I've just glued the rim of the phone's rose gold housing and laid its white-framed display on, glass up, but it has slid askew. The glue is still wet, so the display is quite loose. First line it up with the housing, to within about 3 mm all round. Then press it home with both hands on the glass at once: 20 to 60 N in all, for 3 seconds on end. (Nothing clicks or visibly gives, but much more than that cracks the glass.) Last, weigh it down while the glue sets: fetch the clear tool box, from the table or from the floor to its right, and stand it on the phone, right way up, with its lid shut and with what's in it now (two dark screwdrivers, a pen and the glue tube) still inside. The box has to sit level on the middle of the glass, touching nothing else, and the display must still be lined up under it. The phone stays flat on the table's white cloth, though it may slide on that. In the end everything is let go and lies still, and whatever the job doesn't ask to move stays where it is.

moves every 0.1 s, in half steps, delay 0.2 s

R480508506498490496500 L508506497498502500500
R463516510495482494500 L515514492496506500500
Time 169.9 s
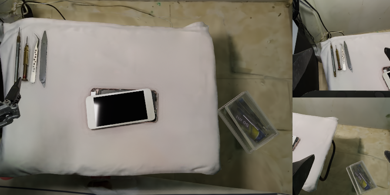C579 R578623249478560577596499528102e590565099 L444621275511560579599502484101e375581148

R443522516495474492500 L523520490496508500500e471470531
R437528518495470490500e586490558 L523524490494510503500e466462540
R449522515495476494500e576484553 L517520492496508502500
R451522513495476494500 L519518492496508502500
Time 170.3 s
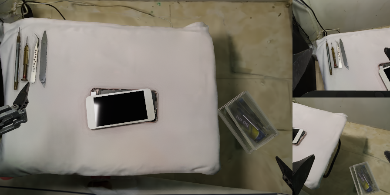C579 R568628251469564570590495544102e599565106 L448624273515562577598502479101e373579151

R443526516493472491500 L523522490494510503500e485484528
R453520515495478492500 L519518492496508500500e481476532
R451520517495476492500e566488580 L518518494496506502500
R443528518493472491500e577480605 L523522490494508503500
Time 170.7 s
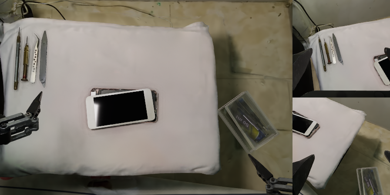C579 R557632253461568562581493559102e614563120 L452627271519564574596502474101e370576156

R453522515495476492500 L519516492496508500500e490488523
R453522513495478492500 L517518492496508500500e487482527
R443528518495472490500 L521522492496508502500
R453518517497476492500e545476606 L519520492496508500500
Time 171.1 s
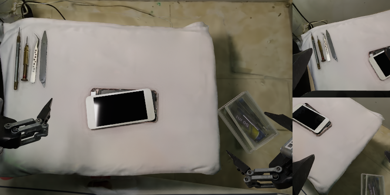C579 R547637255455573551569492572102e625561138 L456631269522567571595502468101e369574160

R455522516495478492500e533482605 L521520490496508500500e496496520
R445528515493472491500 L521522490496508502500e495496527
R455520516495476492500 L519518492496508502500
R452518521497478494500 L518518494496508502500
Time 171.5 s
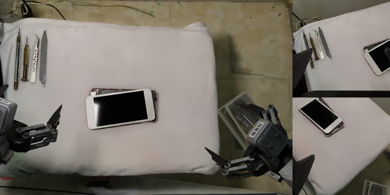C579 R536642257451578539553491584102e630562157 L461635267526569568593502463101e368574163

R442524520495472492500e478558581 L521520492494508503500
R450518519495478494500e483540572 L519518490494506501500e498498524
R454518523497478492500 L519516492496508500500e495492529
R444526520495472490500 L519522492496510502500
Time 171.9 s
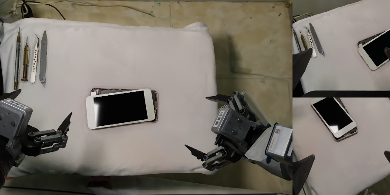C579 R526647260449581528537491592102e627572172 L464639265528572564591501458101e369575166

R449518517495478494500 L519520492496508502500
R454520521495478492500 L519518492496506502500
R446526519493474491500 L523520492496508500500e501498530
R450518519495478494500 L519518492496508500500e495490533
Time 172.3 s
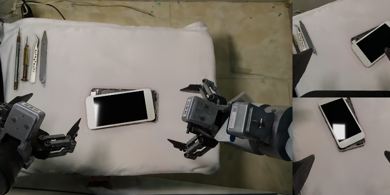C579 R516652262450585516520493598102e621579186 L468642263530574560588502453101e369575170

R456520518495478492500 L515518492496508502500
R456524518495476492500 L521518492496508500500
R452518519497478494500 L521518492496508500500
R479514512497490494500 L510512497e499492526
